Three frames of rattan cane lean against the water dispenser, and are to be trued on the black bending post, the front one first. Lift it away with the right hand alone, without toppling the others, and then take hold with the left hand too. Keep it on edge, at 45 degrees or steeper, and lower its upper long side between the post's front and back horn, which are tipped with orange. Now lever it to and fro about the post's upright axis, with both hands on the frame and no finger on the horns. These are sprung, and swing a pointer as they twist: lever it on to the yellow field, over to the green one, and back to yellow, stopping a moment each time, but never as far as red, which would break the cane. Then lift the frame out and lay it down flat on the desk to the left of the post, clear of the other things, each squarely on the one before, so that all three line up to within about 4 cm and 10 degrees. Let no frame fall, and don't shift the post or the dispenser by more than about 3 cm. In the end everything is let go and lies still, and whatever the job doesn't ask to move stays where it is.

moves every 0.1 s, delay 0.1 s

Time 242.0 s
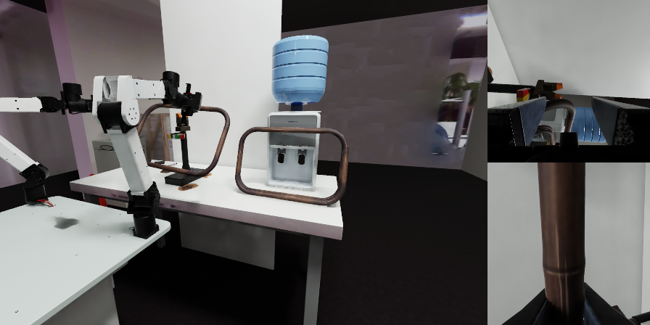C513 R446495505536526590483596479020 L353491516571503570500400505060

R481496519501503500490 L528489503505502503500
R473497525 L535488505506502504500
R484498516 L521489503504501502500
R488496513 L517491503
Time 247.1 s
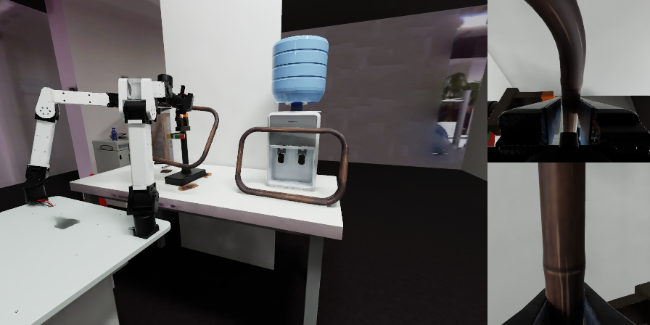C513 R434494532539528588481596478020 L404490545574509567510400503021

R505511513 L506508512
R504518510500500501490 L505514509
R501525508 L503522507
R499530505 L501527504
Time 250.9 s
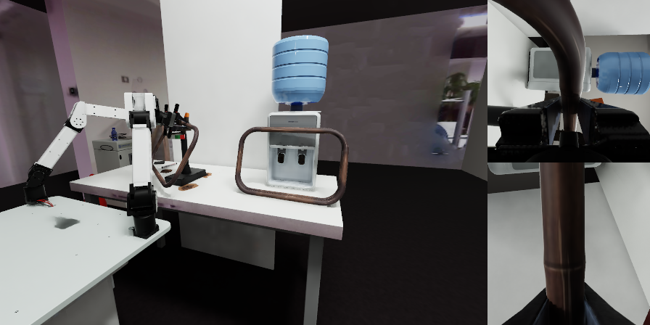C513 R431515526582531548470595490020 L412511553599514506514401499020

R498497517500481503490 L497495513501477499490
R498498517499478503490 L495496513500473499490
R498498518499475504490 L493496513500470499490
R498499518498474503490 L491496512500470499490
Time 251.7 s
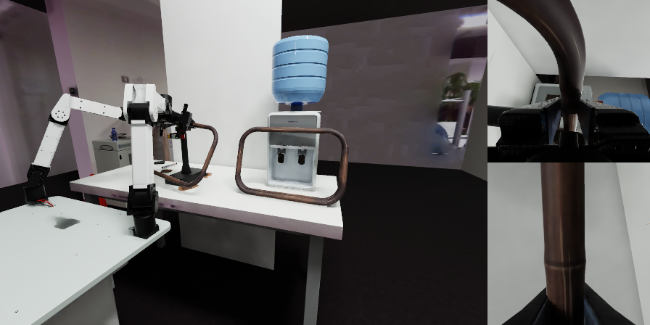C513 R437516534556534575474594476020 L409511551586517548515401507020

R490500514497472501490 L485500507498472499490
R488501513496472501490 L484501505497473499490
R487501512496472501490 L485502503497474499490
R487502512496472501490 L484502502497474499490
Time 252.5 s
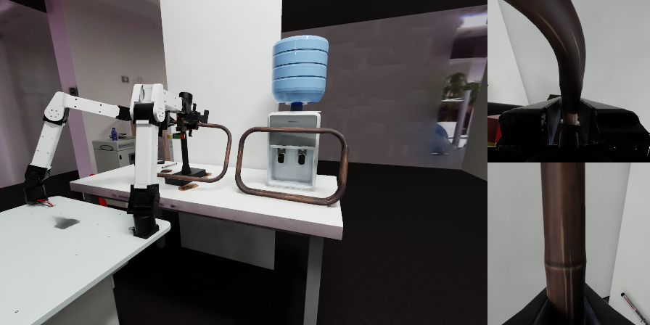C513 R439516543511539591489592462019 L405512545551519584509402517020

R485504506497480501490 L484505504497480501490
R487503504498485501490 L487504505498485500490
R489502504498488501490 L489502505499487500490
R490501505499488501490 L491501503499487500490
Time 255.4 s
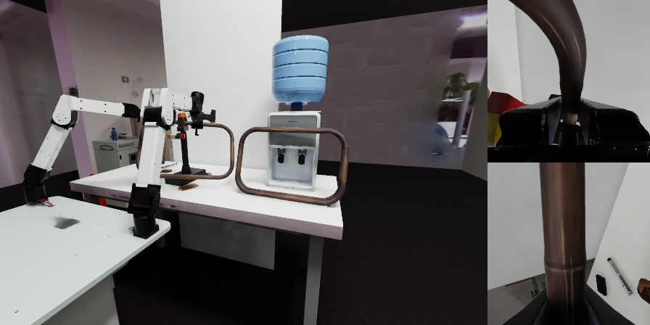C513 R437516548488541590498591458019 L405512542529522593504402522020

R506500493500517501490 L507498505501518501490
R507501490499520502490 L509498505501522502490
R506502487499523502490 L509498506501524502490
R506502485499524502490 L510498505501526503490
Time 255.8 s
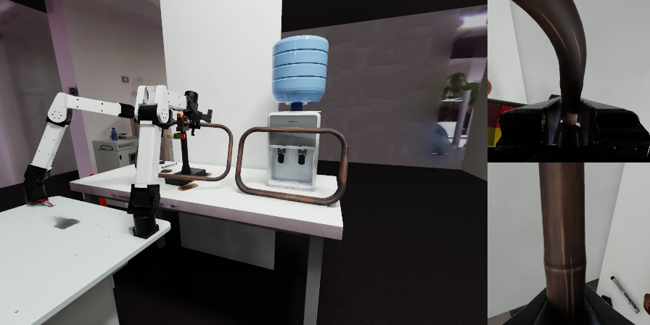C513 R438516544505543590490590458019 L405512544545523586508403522020

R505503484499524502490 L511499504501526503490
R504504483499523502490 L512500502502527503490
R503505481498523502490 L512500500502527502490
R502505480497523502490 L513500498501527502490
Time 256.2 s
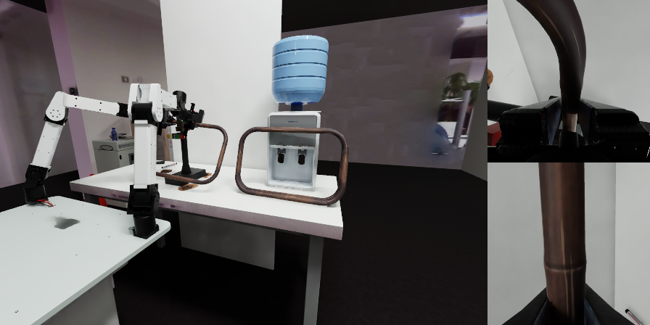C513 R438516538534543584476590464019 L406512549569525568516403520020

R501506478496523502490 L513501496501527503490
R503506476495524502490 L515501494501527503490
R503506475495524501490 L516501492502528502490
R502507474494525501490 L516502491502528502490
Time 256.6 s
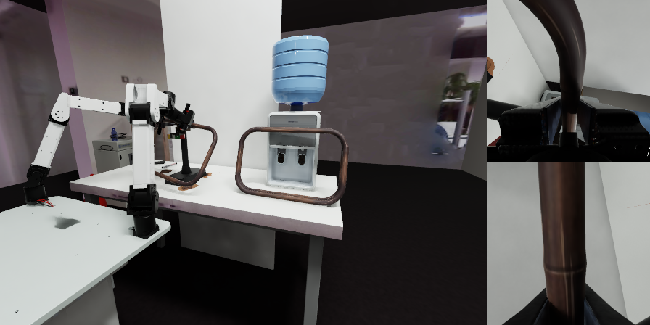C513 R435517534550545574466589469019 L407512552583528549522404518020

R502507473493525500490 L516503490501527502490
R503508472492523499490 L515504489501525502490
R506508475492518498490 L514505487501520502490
R505506480493513498490 L512503488501515501490
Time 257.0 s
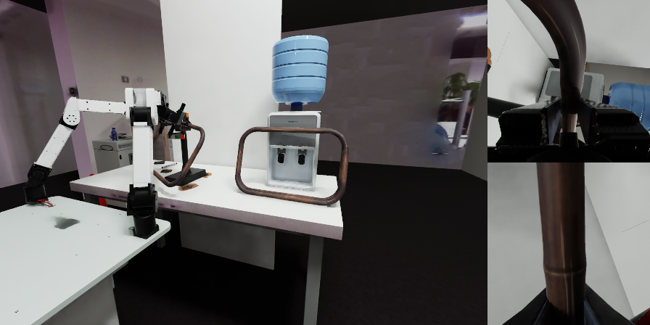C513 R432517529567547558457588479019 L410512554592529524527405513020

R504503484494510498490 L511501490501512500490
R504502487495508497490 L511500491502511499490
R503501489495507497490 L511499492502510499490
R501499492496506497490 L511498493502509499490
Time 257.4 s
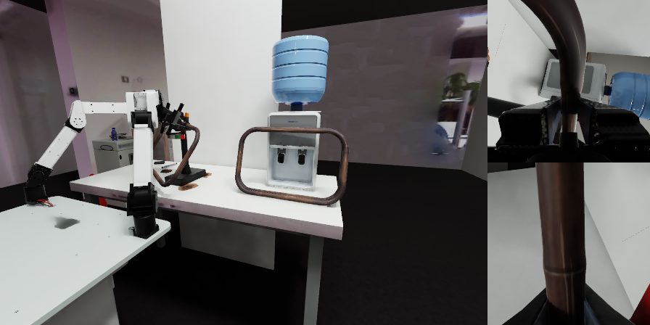C513 R431517528571548551454587482019 L411512555594530516528405511020

R500498494497506498490 L511496495503508498490
R500498495497504498490 L510496495504507498490
R501498496498502498490 L509496495505505497490
R502498496 L509496495505503498490
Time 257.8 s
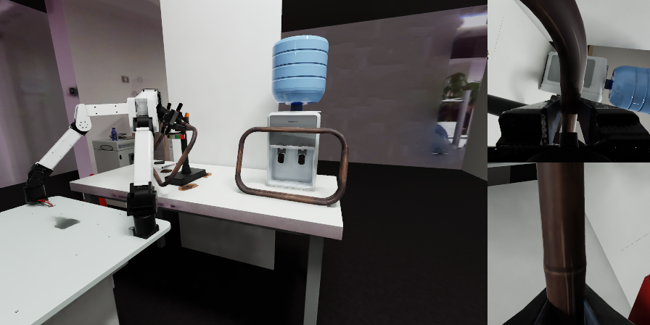C513 R430517527574548547454587483019 L412512555595530511529405512020

R502498497 L509495495505503498490
R502498497 L509496495505502498490
R502498497 L509495495506502497490
R501499497 L509495495506502497490
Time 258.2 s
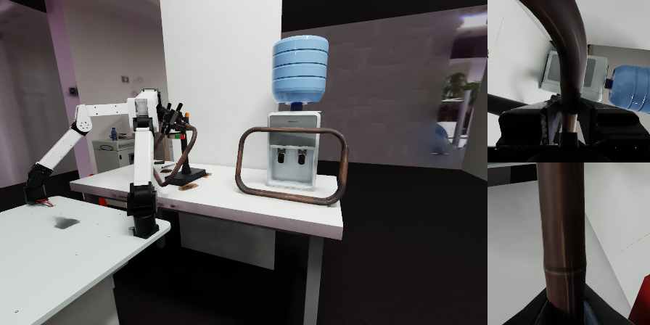C513 R430517527574548547454587483019 L412512555595530510529405512020

R501499497 L509495495506502498490
R501499497 L509495495506502498490
R501499497 L509495495506502498490
R501499497 L509495495506502498490
R501499497 L509495495506502498490
R501499497 L509495495506502498490
R501499497 L509495495506502498490
R500497505500494499490 L507493499507496497490
R500495513502488499490 L505490503507489496490
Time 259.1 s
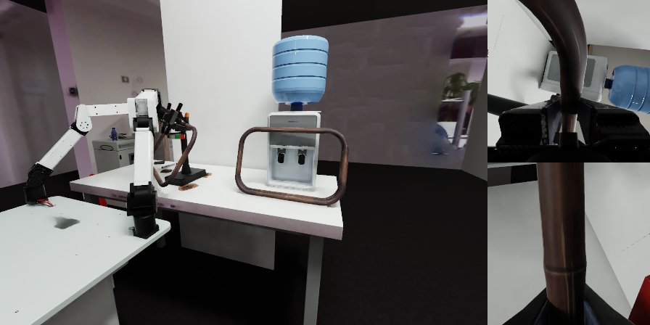C513 R430517527574547547455588483019 L412512555595530511529405512020

R501496515501482500490 L501491503507483497490
R502496516501479501490 L499491503507480498490
R503497517501477502490 L497492502507477498490
R503498517501476501490 L496493501506476498490
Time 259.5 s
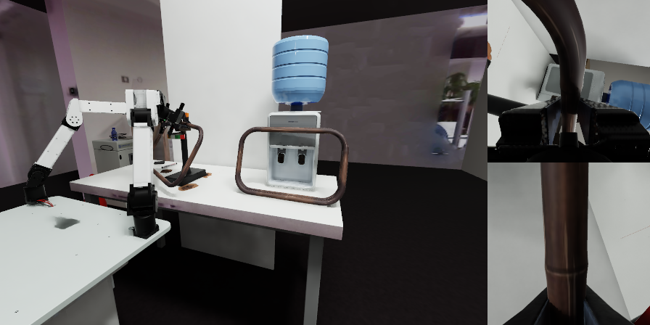C513 R432516530563547561461588472019 L409513554590530530526405518020

R505498516501477501490 L496494498506478499490
R508499514500478500490 L497495495506480500490
R508487511502483498490 L499482493508485499490
R507474509504487496490 L500470492510490499490
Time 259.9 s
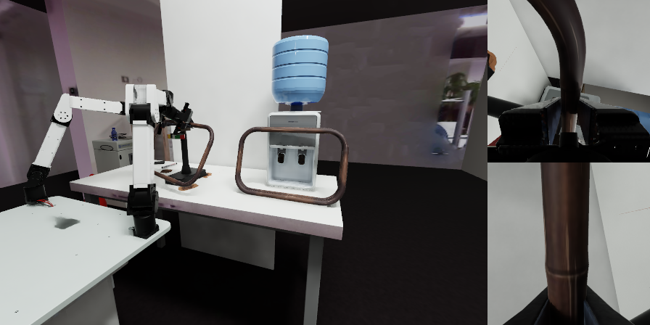C513 R435516533549548573468588464019 L407513552581531550521405524020

R506458505507493495490 L501453493513496497490
R504444504510495494490 L502439493515499495490
R504440503511497495490 L503433492516501494490
R504445502510498496490 L503438490514501494490
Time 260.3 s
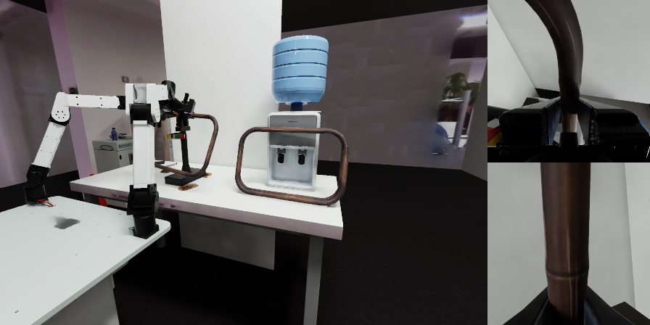C513 R435498535544537582477593471019 L406495552577520560514402514020

R505469502506499498537 L504462491510502497490
R506492502502500500537 L507485492506502499490
R506504503499501500529 L509496491504504501490
R504505503499500500509 L515492480504509500490
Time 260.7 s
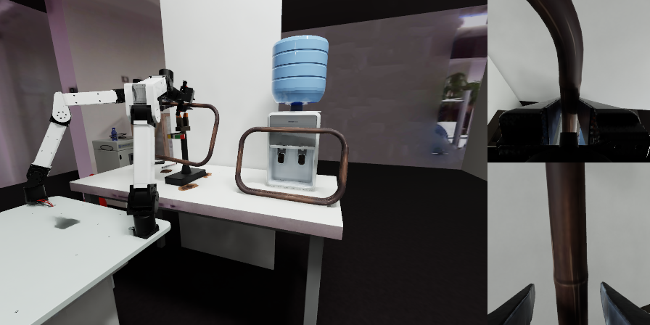C513 R435489535544531584477595477050 L402488557572515568511401510020

R504505504 L521487471505513499490
R504506504 L521485471505513498490
R502505504 L516486477504512498490
R497503492499500499511 L506484485503507497490
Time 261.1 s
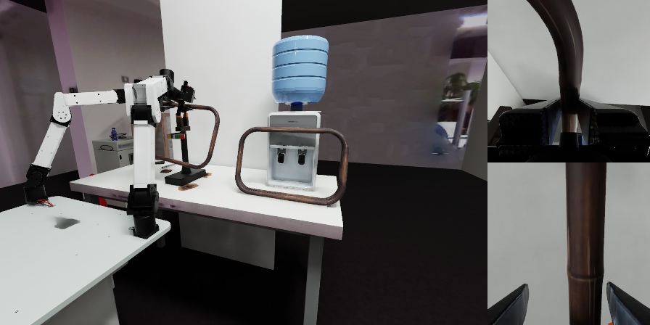C513 R436489535545531584477595477054 L406488553575515564513401508020

R494500480499501499511 L499482489503503497490
R491493468500501500506 L495487485
R490489463 L493492481
R492493467500502500500 L495498483
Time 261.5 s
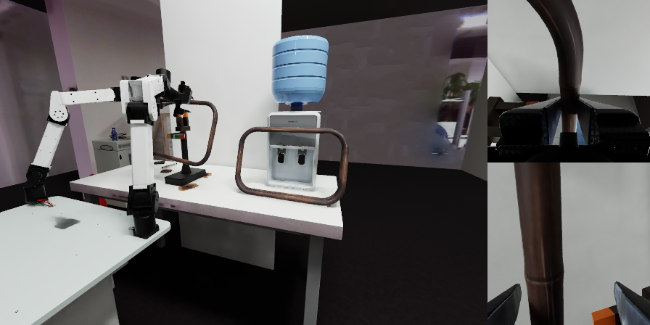C513 R433489526545532584478594476065 L405483548578511562510401505020

R490495469 L495501484500500501490
R489496466 L493502483
R487494463499500500500 L492501481
R491491462500498500500 L494499480500501500490
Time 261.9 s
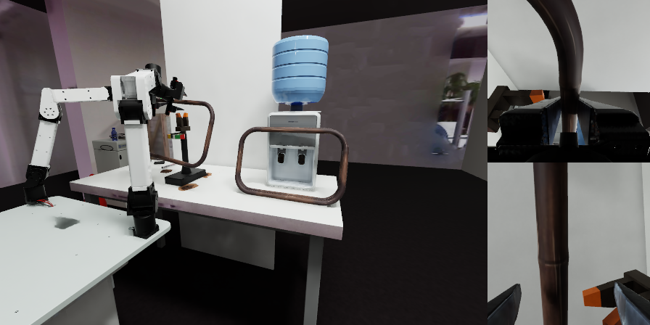C513 R428486513545532584478594475065 L402484542578512562511401505020

R493491462500497500500 L496499480500502499490
R495493467501497499500 L497500482
R508496471501497499500 L493501491500502499490
R522498474 L489501500
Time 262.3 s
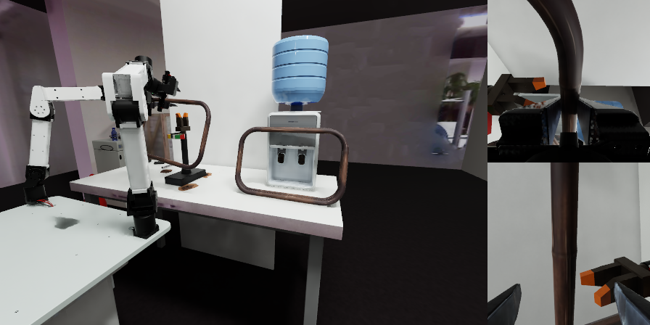C513 R427484500541531586480595476065 L400483536579511561511401505020

R525496476501498498500 L489501503499502499490
R524495477501496498500 L484501504
R525495478502495498500 L481503504499504500490
R523495480502496499500 L481503503499504499490
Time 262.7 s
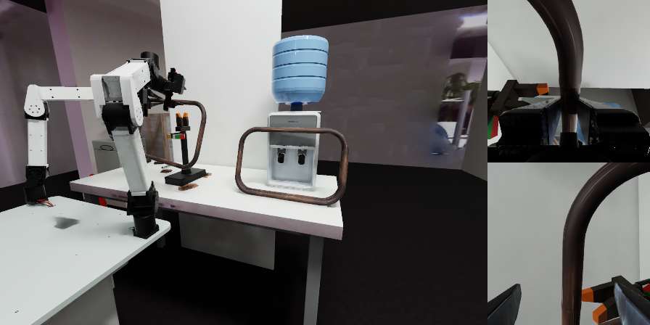C513 R437482491540529587481595477065 L394484539579511561511401505020

R524496482503496498500 L479504504500504499490
R527497483503496497500 L478505504500505500490
R527496484503496497500 L477505505500505500490
R528497487504497497500 L477505504500505500490
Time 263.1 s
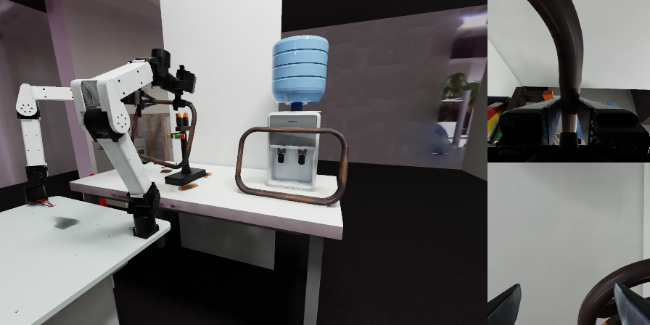C513 R449481483539525589483596480065 L384485542580511559510401505020

R531501490504497497500 L478506502499506500490
R532502491503498497500 L478507502499507500490
R519499495503497497500 L487506500500506500490
R520502498503497497500 L487506499500506500490
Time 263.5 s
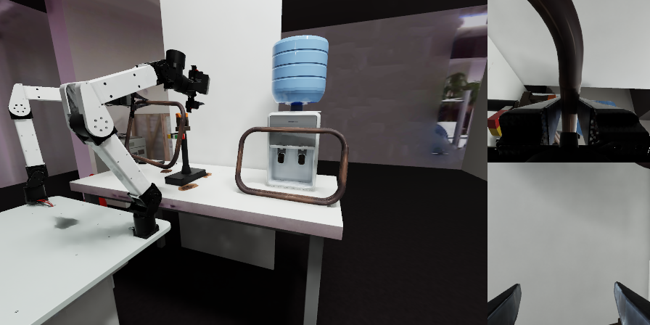C513 R462482479539521589486598483065 L374485544583510555509401505020

R527506498503498497500 L482507500499506500490
R533508498502499496500 L477508501499507501490
R521504500502498497500 L485507500500505501490
R521505500502498497500 L486509500499505501490
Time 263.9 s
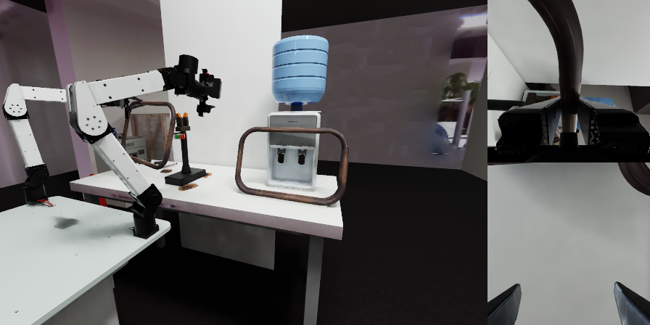C513 R474485478540518590488598485065 L365486546585509552508400504020

R527507499503498497500 L482510501499506501490
R534511499502499497500 L476510503499507501490
R521506501502498497500 L485508501499505501490
R521505501502498497500 L486509501498506501490
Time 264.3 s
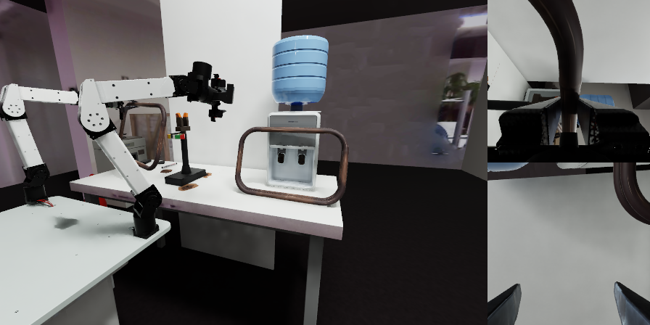C513 R485490477541516590490599487065 L357488548587509548508400504020

R527506500503498497500 L482511503498506501490
R534511499502498497500 L476513506498505501490
R520506500502498497500 L486511503498504501490
R520505500502498497500 L487511502498505501490
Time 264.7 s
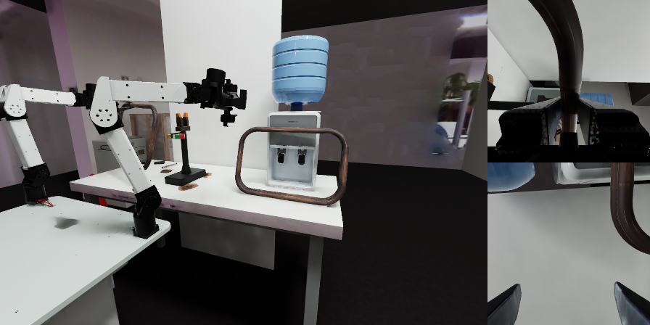C513 R495493477541514590491599489065 L349489550588508546508400503020

R526507500502498497500 L483512504497506501490
R534512499502498497500 L477515509497505501490
R520505500502498497500 L487514506497504501490
R520503500502498496500 L488514506497504501490
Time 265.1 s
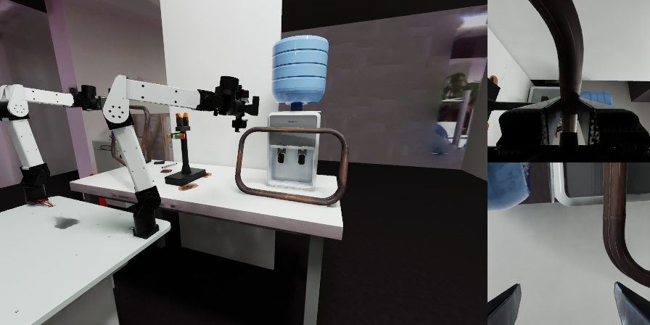C513 R506498477540512591493599490065 L341490553590508544508400502019

R526505500502498496500 L484515508496504501490
R534510498502498497500 L477516513496503501490
R520504499502498498500 L486512508496502501490
R519502500502498497500 L486513504496502500490
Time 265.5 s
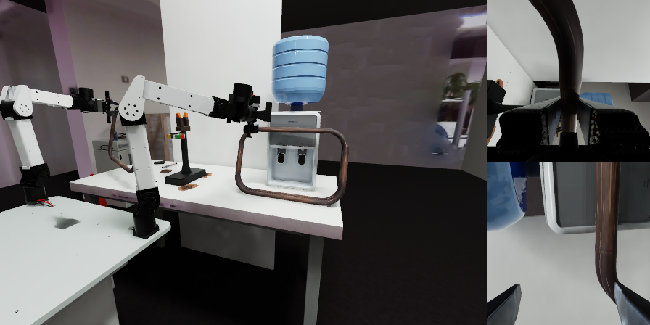C513 R517503476540510591494599492065 L333492558590508543508400502019

R526503500503498496500 L482515504496502500490
R534510498503498497500 L476518508495500500490
R521505499502498498500 L485516506495500501490
R519502500502498498500 L486518500494499500490
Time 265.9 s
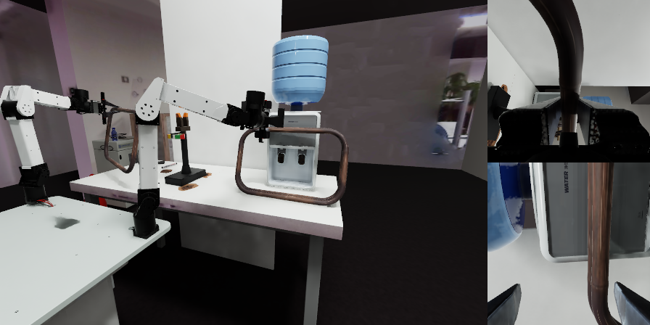C513 R527507476539507592496600494065 L325494561589508546508400502019

R525503500502498497500 L482521497494498500490
R533511498502498498500 L476523497494496500490
R521507499 L485516497495498500490
R520504500502498498500 L487516493495497500490
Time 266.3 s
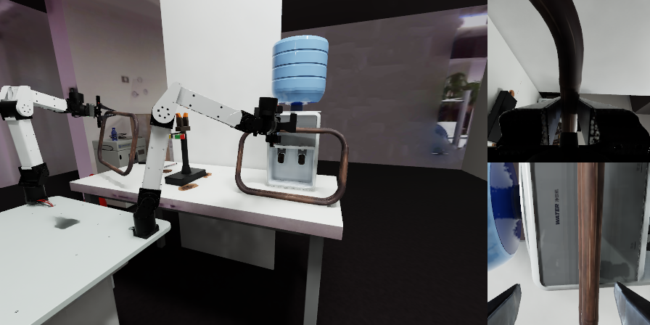C513 R538512476539506592497600495065 L317499561585510551508400505019

R526503500503498497500 L485520488494495499490
R531509498503498498500 L481523489493493499490
R521507498 L486518494494495499490
R515502499 L490516493494496499490
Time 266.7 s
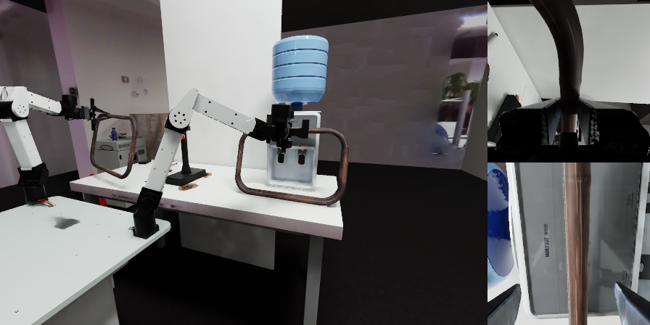C513 R549517475538503592498600498065 L310503558580511559508401507019

R514500501501498498500 L493516491494497499490
R515502500 L494515491494497499490
R513503498501500499500 L494515493494497499490
R510502499 L495514495494498499490
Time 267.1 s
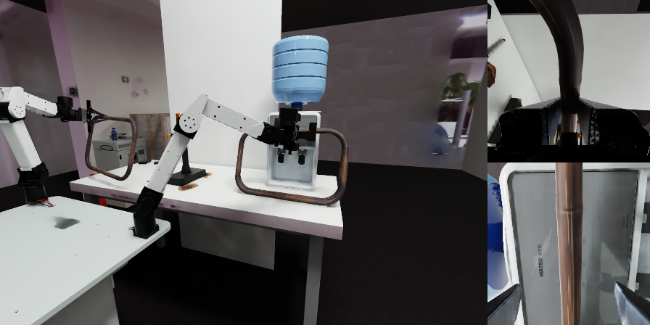C513 R554518476537502593499600498065 L307505555578511562508401508019

R508500499 L497513495494499498490
R507499500 L498513496494499498490
R506499499 L498513496494499498490
R506500499 L498512496494499499490
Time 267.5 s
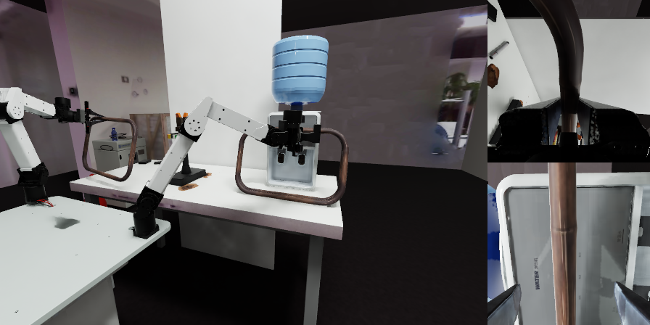C513 R558519476538501593500600499065 L305506554576512565507401509019

R506500500501499499500 L498512495494500499490
R504499500 L499512496494500499490
R501498500 L500513497494501499490
R499496500 L501512498495501499490
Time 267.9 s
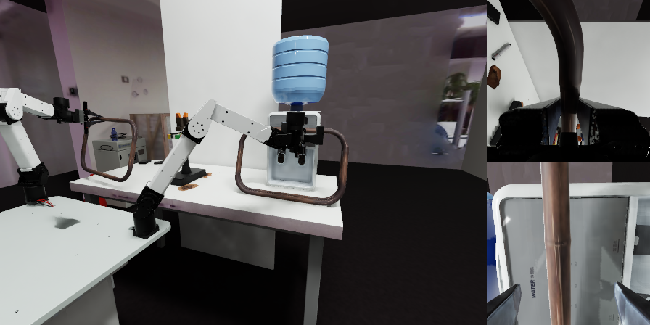C513 R560520475538501592500600499065 L304507553574512566507401510019

R499496500 L502511498495501499490
R499496500 L502510498495501499490
R499496500 L502510498495501499490
R499497500 L502509498496501499490
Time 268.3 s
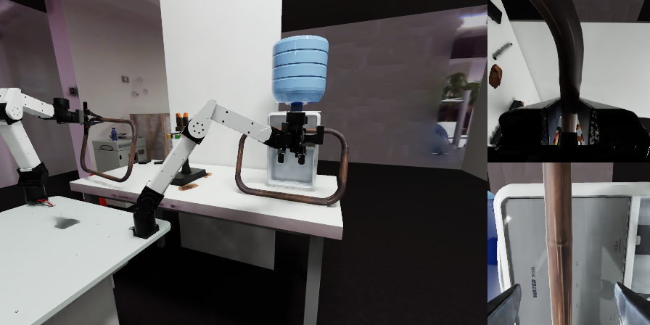C513 R560520475538500593500600499065 L304508553574513566507401511019

L501505499497501499490
L501502499
hold
hold
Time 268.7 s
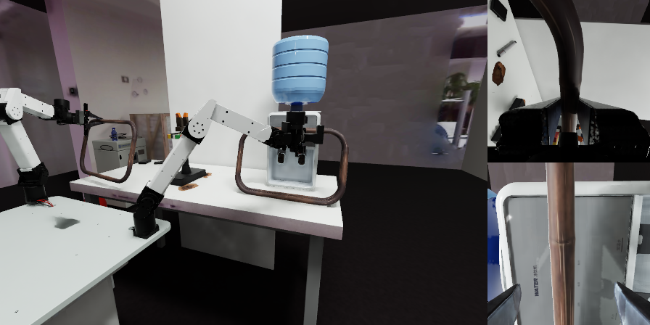C513 R560519475537500593501600500065 L304510553574514565507401514019

hold
hold
hold
hold
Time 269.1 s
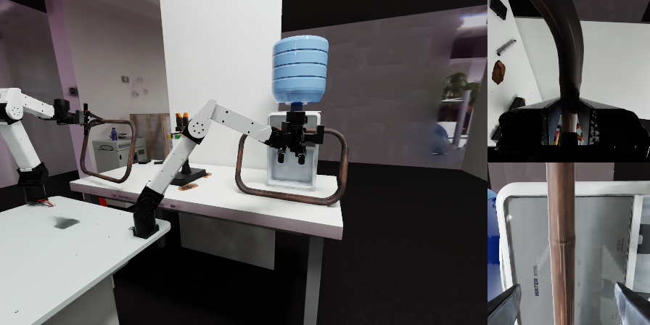C513 R560519475537500593501600500065 L304510552575514565506401514019

L501509509495497502490
L502519518490493504490
L505526526487490507490
L508527529486490508490
L506518520491493506490
